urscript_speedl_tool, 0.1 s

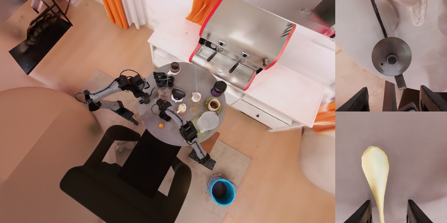R -20 1249 254, -8 97 -21, 89 -2 -46, 35. L -207 1068 428, 24 96 11, 50 -2 -87, 50. Camera 1263, 0 97 25, 100 0 0

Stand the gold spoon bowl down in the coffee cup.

speedl(in_tool([0.001, 0.002, 0.003, 0.03, -0.02, -0.01]), a=5) # right
rq_move(162) # right
speedl(in_tool([0.000, 0.000, 0.000, 0.00, 0.00, 0.00]), a=5) # left
rq_move(126) # left
